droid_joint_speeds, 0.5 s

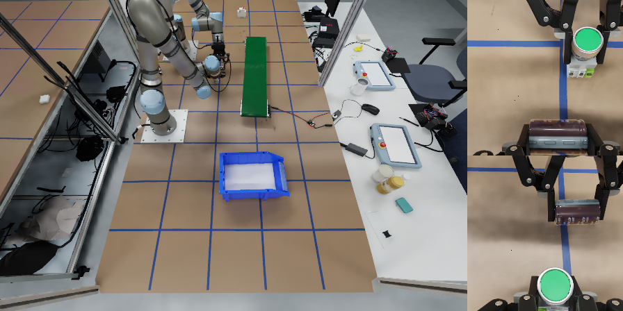R joints 109 -75 142 -171 -56 -68, 293 28 37, -1 60 -80, 100 2 0, 30. L joints -92 -91 -148 -26 66 85, 320 119 40, 4 -44 -90, -100 -5 -2, 53. Camera 428 -1110 986, -1 48 -88, 100 0 -1

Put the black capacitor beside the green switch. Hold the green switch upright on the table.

[0.00, 0.00, 0.00, 0.00, 0.00, 0.00, 1.00, 0.00, 0.00, 0.00, 0.00, 0.01, 0.00, 0.85]
